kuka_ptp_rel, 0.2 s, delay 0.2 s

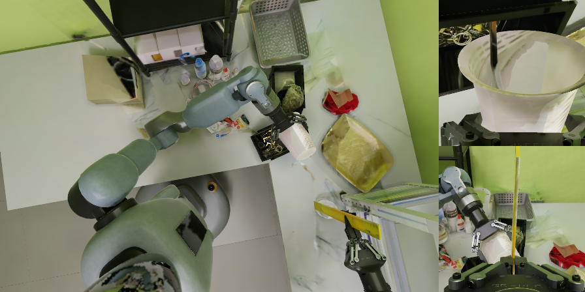R joints 64 -7 -80 112 68 -33 -52, 432 -243 400, 44 74 -50, 86 -51 -1, 3. L joints 29 -76 -16 -86 -162 -5 -83, 537 -32 159, 15 -83 -53, 93 -7 37, 94. Camera 258 89 1052, 5 5 -100, 78 -62 1

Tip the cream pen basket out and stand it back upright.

R: GRIP(0.0)
L: PTP_REL {A1 0.00, A2 -0.02, A3 -0.05, A4 -0.22, A5 -0.10, A6 0.02, A7 -0.03}
L: GRIP(78.4)
